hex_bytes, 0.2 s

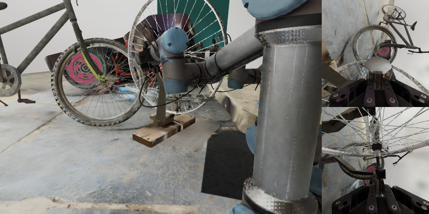R 140 55 1098, -82 4 57, 1 -100 9, 17. L -62 66 886, -34 26 90, -33 -93 14, 17. Camera 501, 0 30 95, 100 0 0

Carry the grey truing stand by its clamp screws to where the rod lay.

9C07E6811808841802FF696C8166E47F282C7F7FF4
